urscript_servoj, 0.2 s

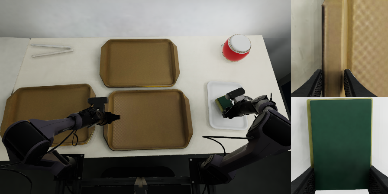R joints -44 108 -50 25 36 -81, 280 -451 47, 20 11 -97, 43 -90 -1, 56. L joints -39 92 -30 21 18 -60, 221 165 38, 26 -8 -96, 7 -99 10, 27. Camera -12 -13 942, 36 -1 -93, 3 -100 2
servoj([-0.7736, 1.8793, -0.8751, 0.4283, 0.6288, -1.4137]) # right
rq_move(111) # right
servoj([-0.6880, 1.6114, -0.5259, 0.3590, 0.3131, -1.0428]) # left
rq_move(186) # left

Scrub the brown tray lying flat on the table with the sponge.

servoj([-0.7868, 1.9138, -0.8865, 0.4465, 0.5932, -1.4223]) # right
rq_move(217) # right
rq_move(255) # left
